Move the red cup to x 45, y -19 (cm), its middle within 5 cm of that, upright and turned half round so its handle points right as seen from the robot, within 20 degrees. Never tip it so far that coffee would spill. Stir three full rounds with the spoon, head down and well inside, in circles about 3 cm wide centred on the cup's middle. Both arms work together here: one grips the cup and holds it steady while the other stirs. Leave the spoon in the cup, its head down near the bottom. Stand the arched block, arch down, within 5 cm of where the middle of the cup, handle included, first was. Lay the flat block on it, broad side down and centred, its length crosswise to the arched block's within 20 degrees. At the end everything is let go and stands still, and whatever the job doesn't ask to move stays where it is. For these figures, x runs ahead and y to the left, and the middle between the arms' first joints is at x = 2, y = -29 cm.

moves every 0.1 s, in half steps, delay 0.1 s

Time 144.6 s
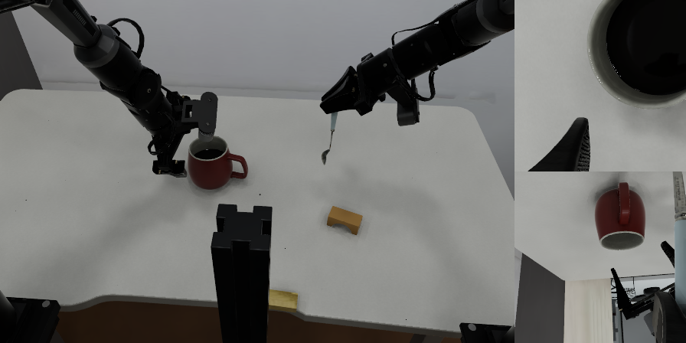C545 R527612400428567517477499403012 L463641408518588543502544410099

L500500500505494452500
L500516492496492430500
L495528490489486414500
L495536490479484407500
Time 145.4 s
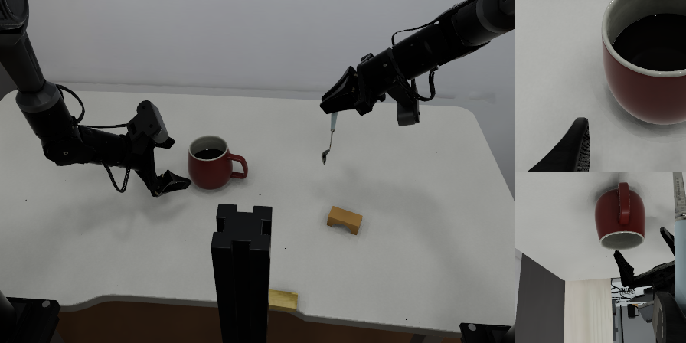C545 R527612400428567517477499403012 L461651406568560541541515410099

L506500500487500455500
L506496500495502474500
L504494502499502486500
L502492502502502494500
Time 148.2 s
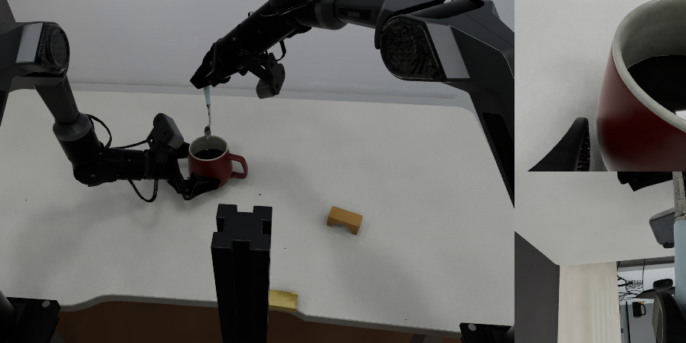C545 R472610416429568516476498403012 L474658412582543538543498410099

R494494496 L502504504
R494494498 L502504504
R494494498 L502504504
R496494498 L502504502
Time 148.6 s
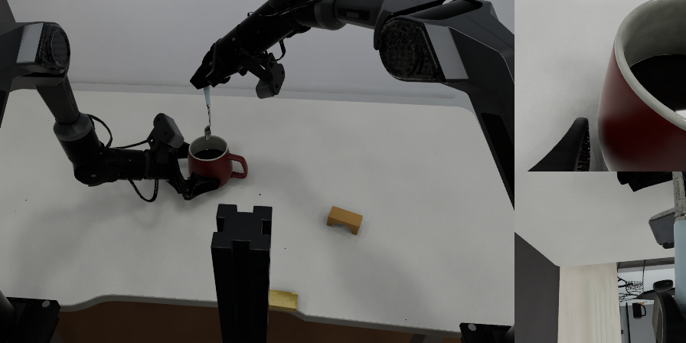C545 R472610416429568516476498403012 L474659412581544538543498410099

R496496498
R498496498
R498496500
hold
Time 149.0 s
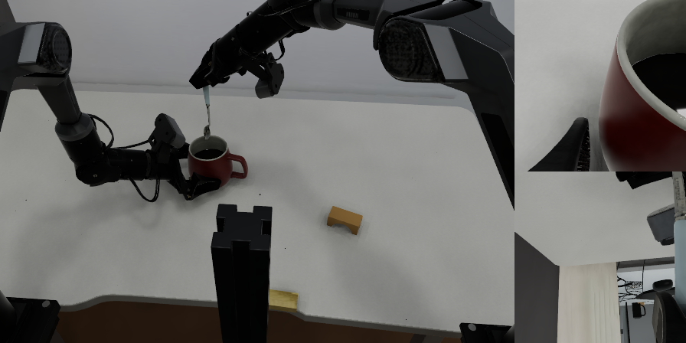C545 R472610416429568516476498403012 L474659412581544539544498410099

hold
R500508500 L500500500500500500460
R500518500 L500500500500500500460
R500544500 L500500500500500500460
R500570500 L500500500500500500460
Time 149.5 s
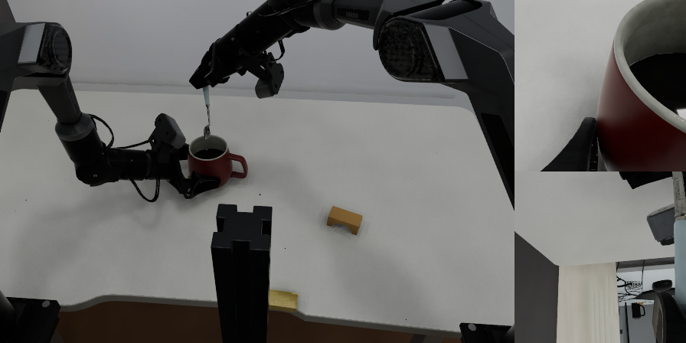C545 R472610415429568516477499403012 L475659412581544539544498410090

R496596504 L500500500500500500460
R494610506
R491600511
R491586513
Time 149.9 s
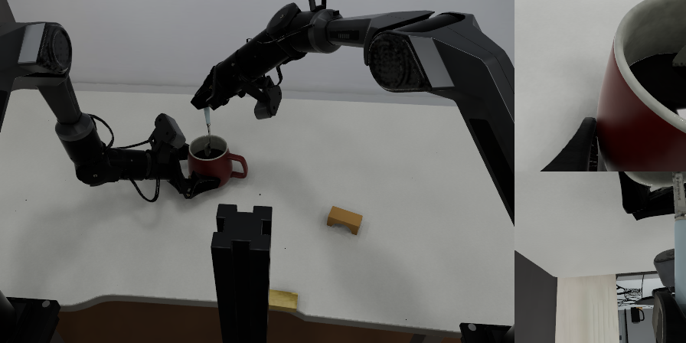C545 R471624416429568516477499403012 L475659412581544539544498410090

R491556513
R491532515
R493514510
R494504508
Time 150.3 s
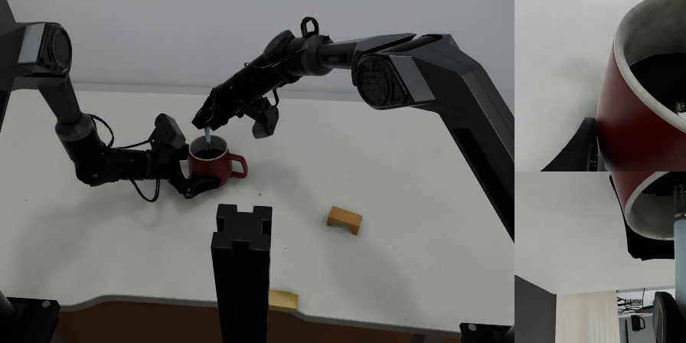C545 R470633417429569515477498403012 L475659412581544539544498410090

R496502506
R498502506
R498504504
R500506504
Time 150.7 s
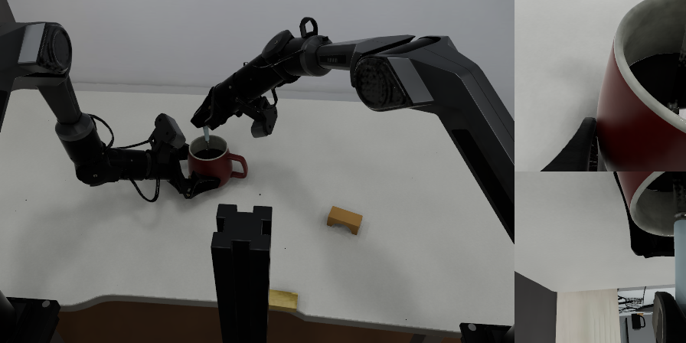C545 R469633417429569515477498403012 L475659412581544539544498410090

R500504502
hold
hold
hold
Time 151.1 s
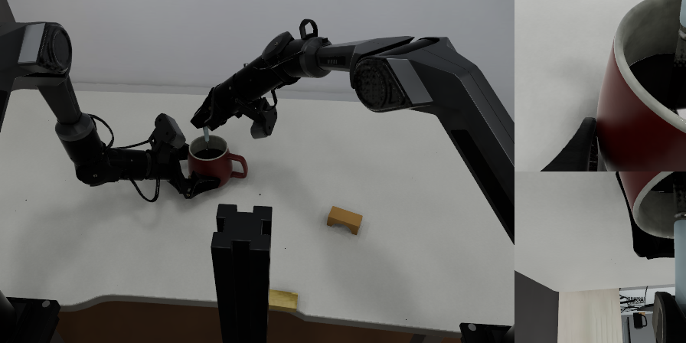C545 R469634418429568516476498403012 L475659412581544539544498410090

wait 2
R512500503
R525496509
R532496500
R540496492
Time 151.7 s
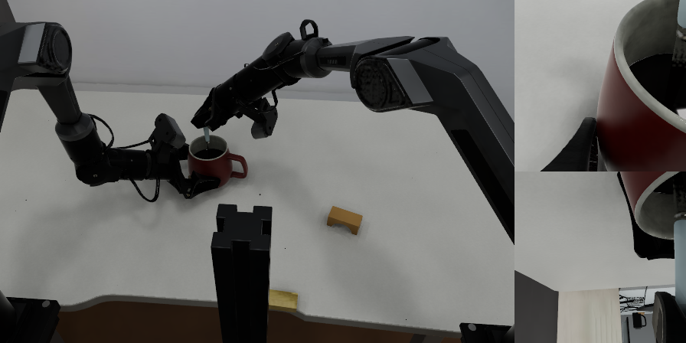C545 R471634417429569516477499403012 L475659412581544539544498410090

R531492480
R516486473
R499484474
R485484477
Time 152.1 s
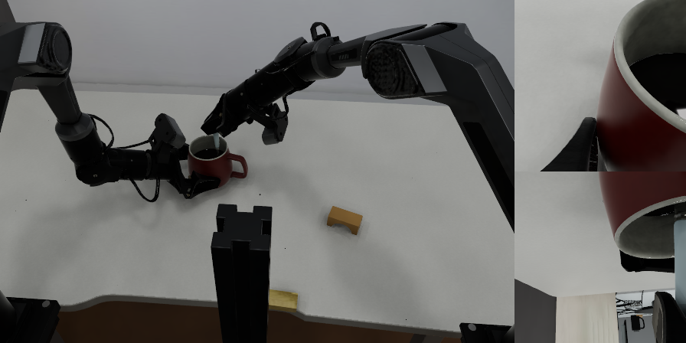C545 R475635414429569515477497403012 L475659412581544539544498410090

R471486488
R464488494
R467488512
R475494525
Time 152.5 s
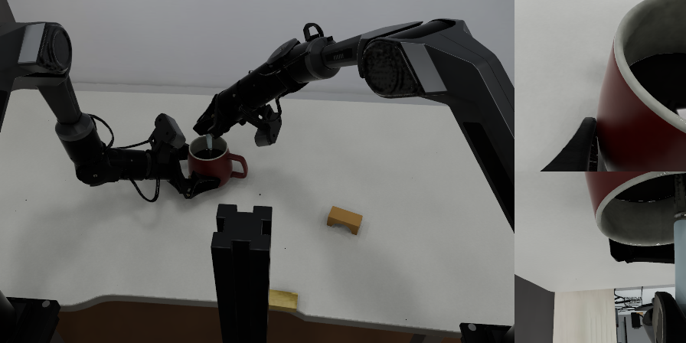C545 R469632413428568517476499403012 L475659412581544539544498410090

R494500532
R508504530
R525504523
R537502518
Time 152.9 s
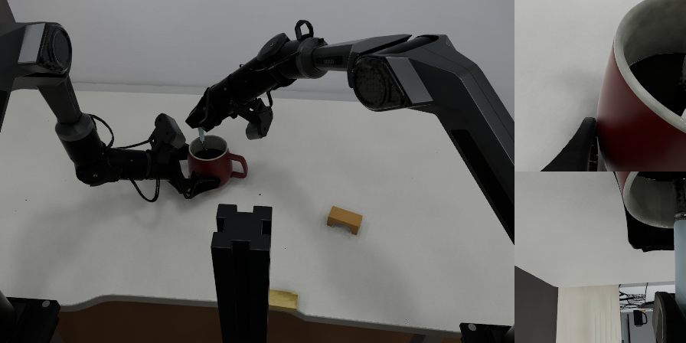C545 R468633417428567517476500403012 L475659412581544539544498410090

R542502504
R539502490
R528498472
R514488469
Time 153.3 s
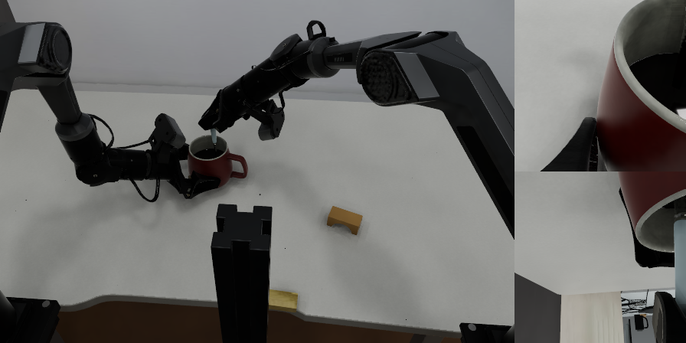C545 R473635416429569516476498403012 L475659412581544539544498410090

R496484472
R485486477
R471488486
R464488494
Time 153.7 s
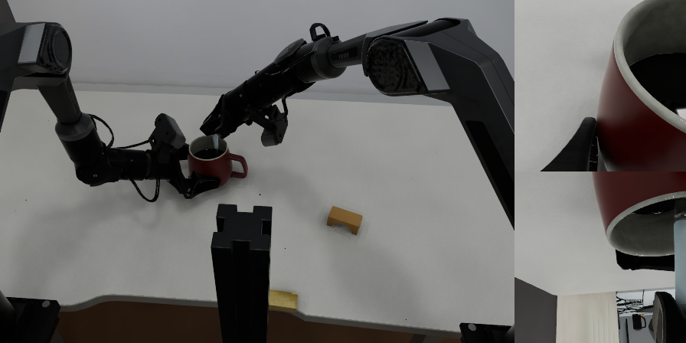C545 R474634413429569516476498403012 L475659412581544539544498410090

R469488512
R475492525
R494500530
R508504530
